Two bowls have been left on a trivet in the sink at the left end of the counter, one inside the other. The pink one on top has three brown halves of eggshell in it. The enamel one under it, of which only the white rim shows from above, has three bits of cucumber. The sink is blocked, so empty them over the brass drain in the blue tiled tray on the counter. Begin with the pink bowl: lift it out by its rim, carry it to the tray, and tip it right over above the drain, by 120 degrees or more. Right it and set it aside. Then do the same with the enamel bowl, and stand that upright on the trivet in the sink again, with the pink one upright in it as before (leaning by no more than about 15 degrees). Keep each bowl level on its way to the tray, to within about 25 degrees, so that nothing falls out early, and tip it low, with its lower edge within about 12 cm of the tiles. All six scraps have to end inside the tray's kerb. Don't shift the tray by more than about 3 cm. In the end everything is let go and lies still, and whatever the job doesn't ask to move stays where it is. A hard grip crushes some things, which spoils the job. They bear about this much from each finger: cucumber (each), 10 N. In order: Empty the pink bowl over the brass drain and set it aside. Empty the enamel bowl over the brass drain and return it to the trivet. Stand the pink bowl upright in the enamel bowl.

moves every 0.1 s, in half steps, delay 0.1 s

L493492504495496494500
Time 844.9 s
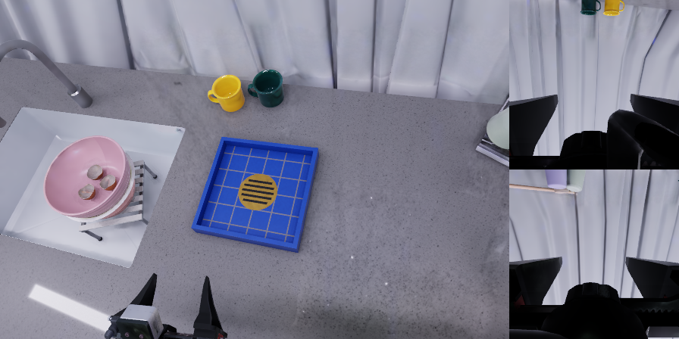C560 R566639267515505599401500515084 L442634283514509599401510513085

L485484508490490491500
L465478525479478479500
L448478541470466468500
L427496568465454458491
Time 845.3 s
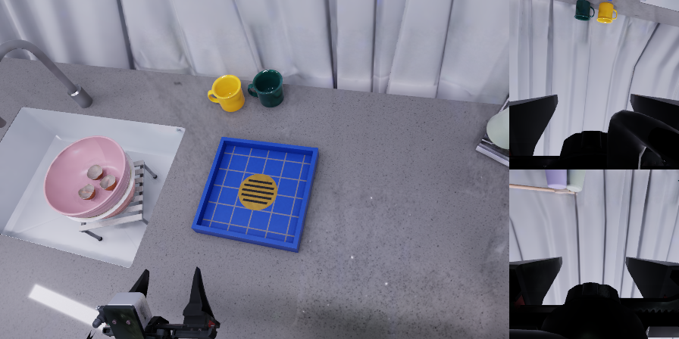C560 R566639267515505599401500515084 L437631287506519598402520502085

L415514587462446453491
L404534603464440452488
L403540609471440456492
L396546609477440460489
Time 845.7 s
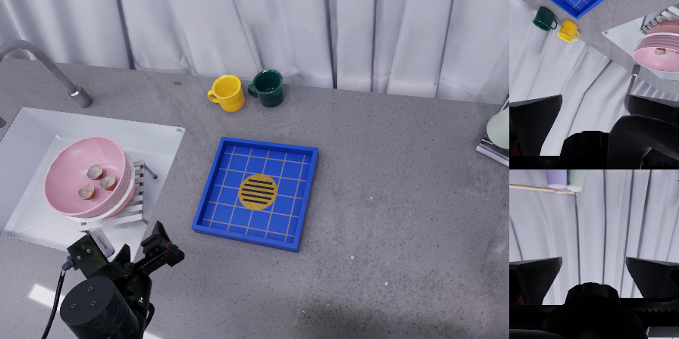C560 R566639267515505599401500515084 L419636305482545587417541462073

L391546605480440463492
L384550595481440467489
L380556585480440469493
L377566570480440471491
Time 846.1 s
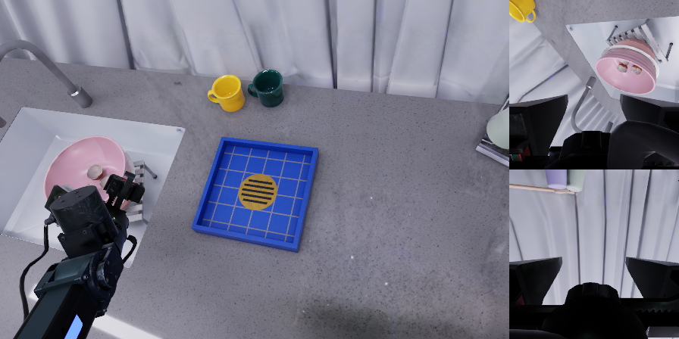C560 R566639267515505599401500515084 L397645326465563570449549430060

L374574558480440471494
L374592537481440473492
L379606522480440477495
L394612504480446482500
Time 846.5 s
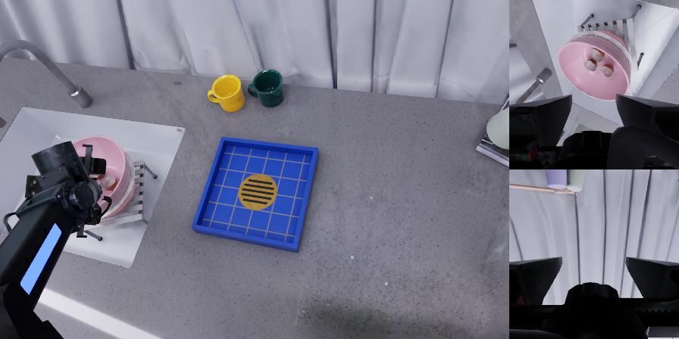C560 R566639267515505599401500515084 L371660338455576547488547413050

L409614491484452485500
L432598484487462488500
L447584482488470492500
L467558484491480495500
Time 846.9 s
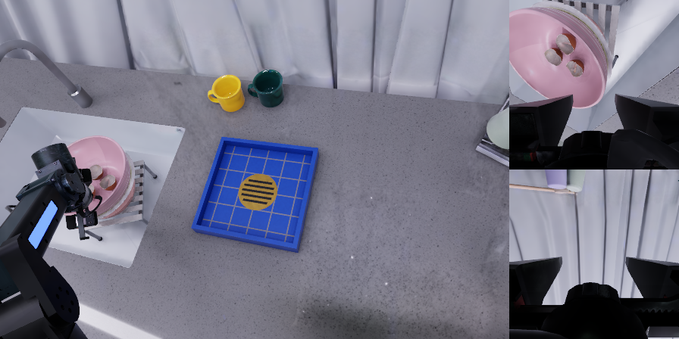C560 R566639267515505599401500515084 L355679338453584528517540410049

L477542485492486498500
L487526488494492500500
L493516489494496500500
L497514491
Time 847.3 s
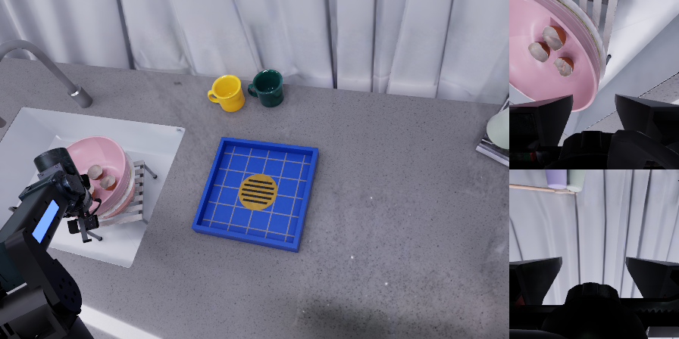C560 R566639267515505599401500515084 L351684337453585524524538411049

L497514491
L497514489
L497514489
L496510493
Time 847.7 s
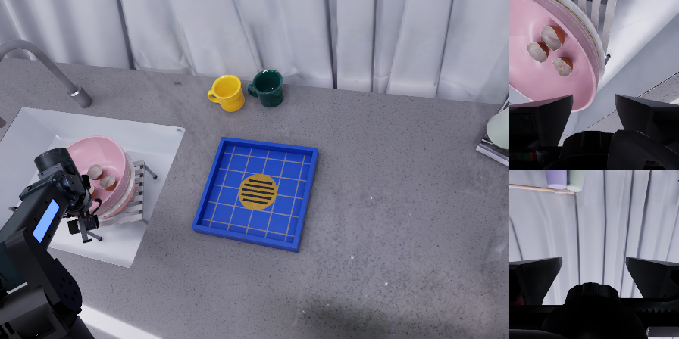C560 R566639267515505599401500515084 L351685337453585523525537411049

L497506495
hold
hold
hold
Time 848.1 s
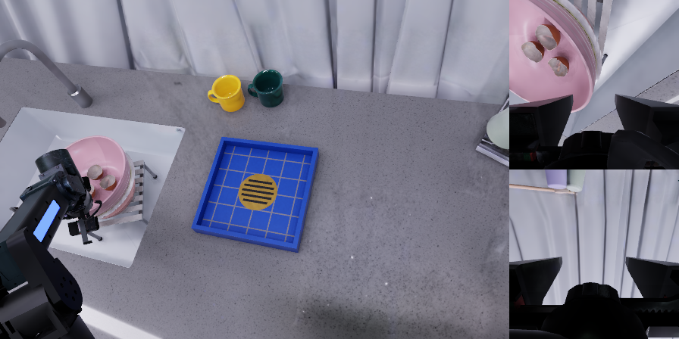C560 R566639267515505599401500515084 L351685336452585521525536410049

L493514502
L486526506
L474546511
L466556517
L467556519
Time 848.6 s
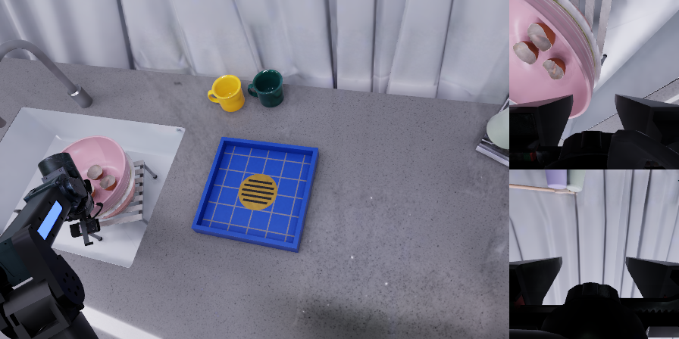C560 R566639267515505599401500515084 L347692337452586520525535410049

L473552519
L483534516502502499482
L490522512502502499482
L495512511502502499478
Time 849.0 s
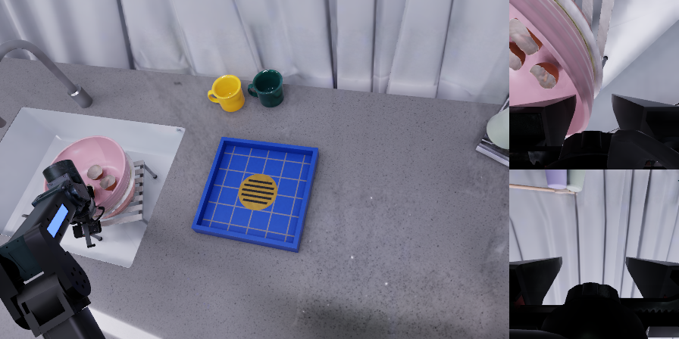C560 R566639267515505599401500515084 L342701339452586519526535410037

L495510509502504499487
L496512507502504499492
L494514507
L498510508
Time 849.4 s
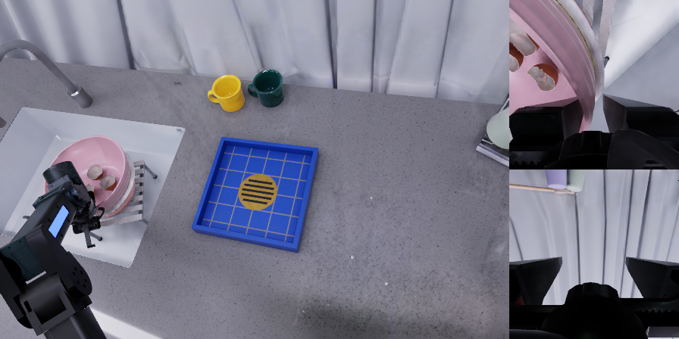C560 R566639267515505599401500515084 L341703339452585520525535410020

L502504507
L502500507
L502500507
L502500507
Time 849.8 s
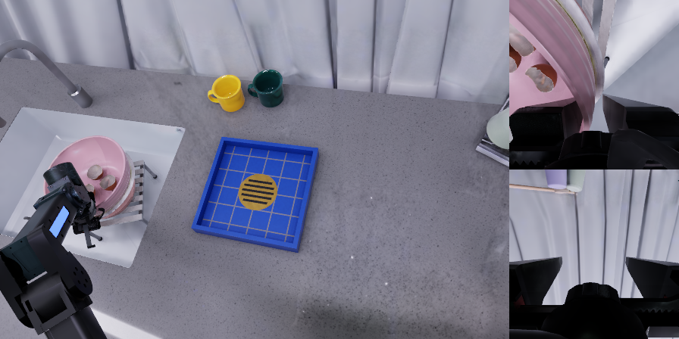C560 R566639267515505599401500515084 L340704340452585520525536410020

L505502506
L503502503
hold
hold
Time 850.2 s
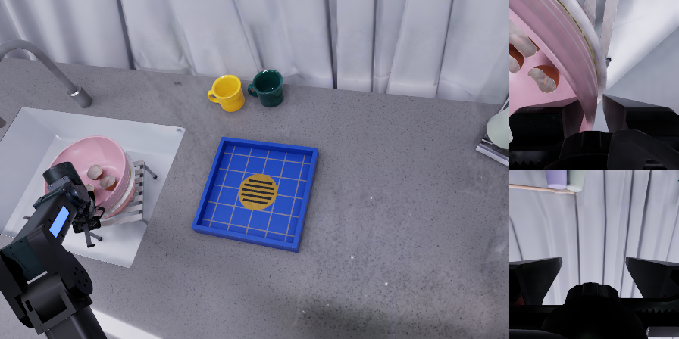C560 R566639267515505599401500515084 L341704340452585521525536410020

hold
hold
L502502501500500500481
L502502501500500500481
L501502498500500500492
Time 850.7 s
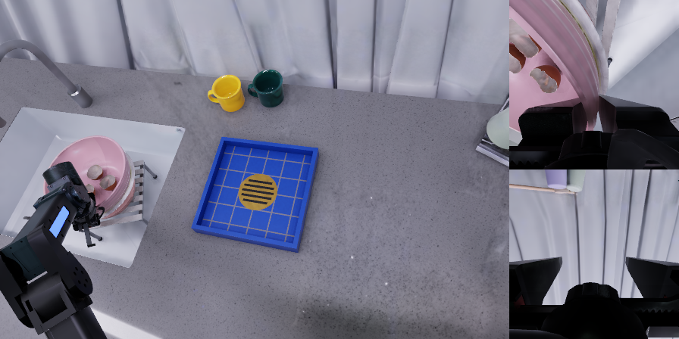C560 R566639267515505599401500515084 L341704341452585522524537410009

L501502498500498500492
L502500499498498499492
L500492500
L499482502
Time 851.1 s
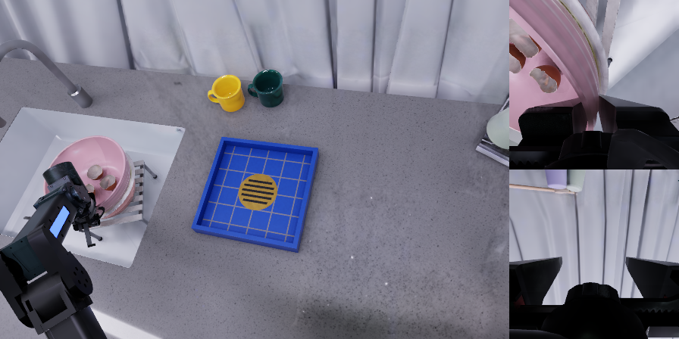C560 R566639267515505599401500515084 L341704341452585522525536410009

L493456508
L490432514
L498396512503502503492
L507364512509504505492
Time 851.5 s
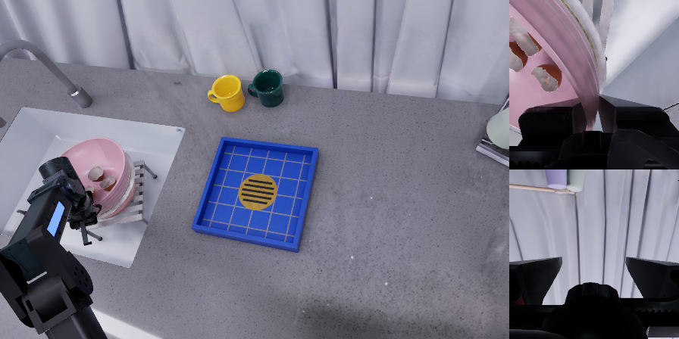C560 R566639267515505599401500515084 L342700339455588517526531408009

L544354505513514506492
L580366497513524506492
L614412497510546503492
L630446506512564502492
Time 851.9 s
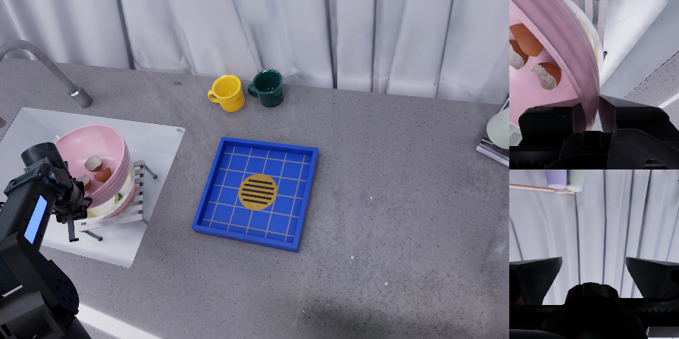C560 R566639267515505599401500515084 L353679336457588522515531406009

L628466520514574502492
L619468527515576505492
L620466540518576503492
L629466543516578503492
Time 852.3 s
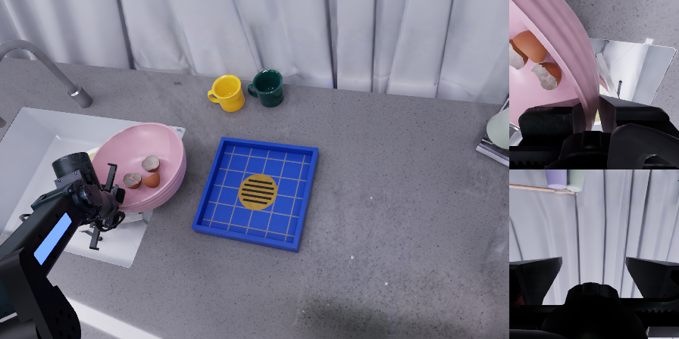C560 R566639267515505599401500515084 L380678335473589537473530409009

L631468544516570501492
L630468541515560498492
L604468535515540498492
L584468532515528498492
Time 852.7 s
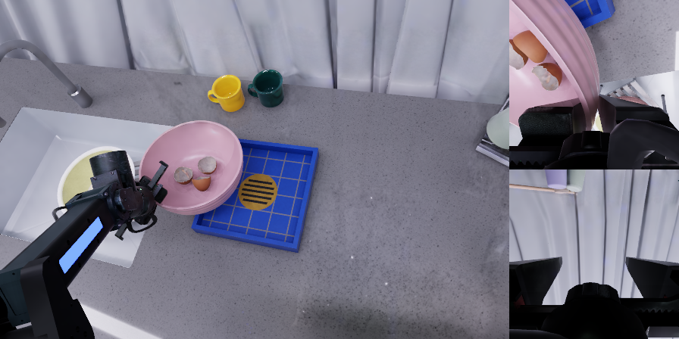C560 R566639267515505599401500515084 L406677339491589545439531427009

L555470527515516498492
L536470525514510496492
L517468526514504496492
L509468526514502496492
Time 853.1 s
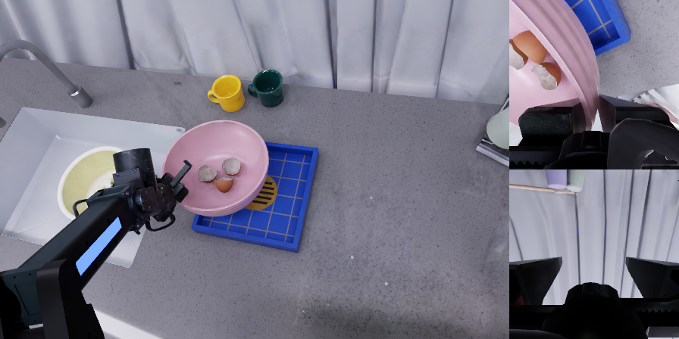C560 R566639267515505599401500515084 L416677339496589546432531434009

L507468525514502496492
L507468525514500496492
L507468525514500496492
L506474523511502497492
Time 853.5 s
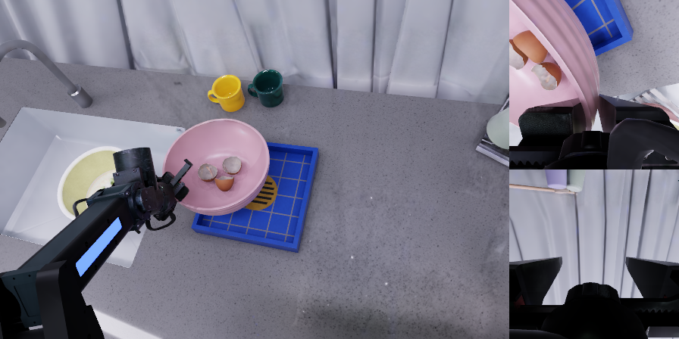C560 R566639267515505599401500515084 L416676340496588548431532435009

L504484514507500498492
L500494506
hold
hold
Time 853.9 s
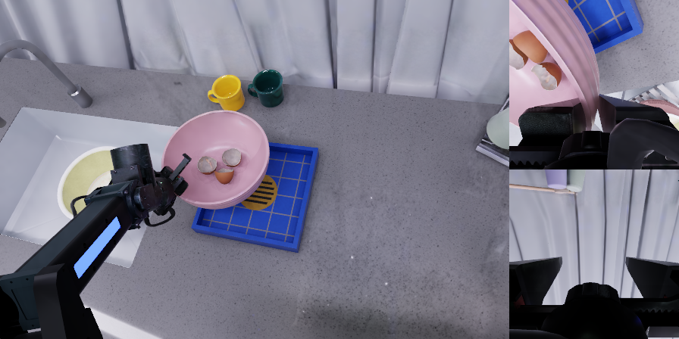C560 R566639267515505599401500515084 L417674342497586551432535436009

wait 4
L498498501503502509492
L494496505505504518492
L485488508508506536492
L479482508511510547492
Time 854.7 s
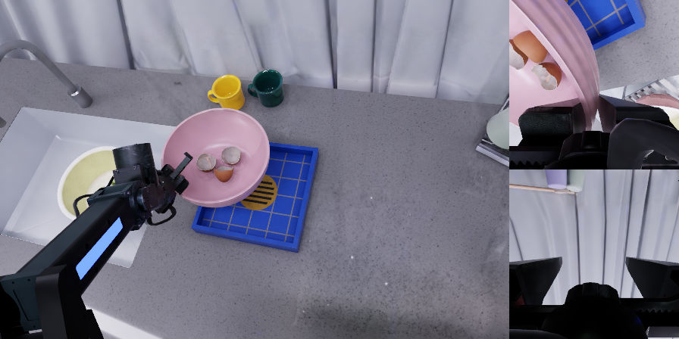C560 R566639267515505599401500515084 L417672343492584554429533438009

L469466514514512558492
L462454522516514565492
L460440528516518572492
L458430529514520577492
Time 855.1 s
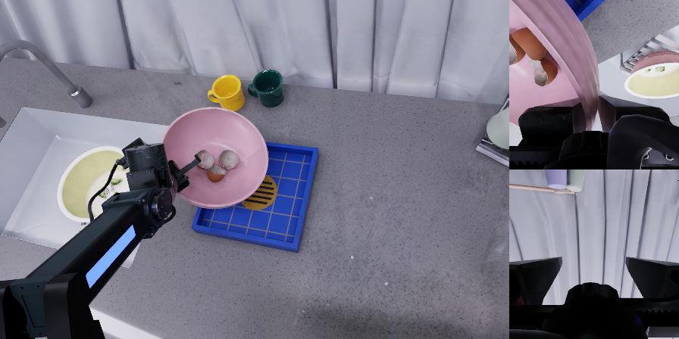C560 R566639267515505599401500515084 L414666347472573562415511449009

L468428524510520578492
L477428520506518577492
L491430516503514572492
L502432513503512568492
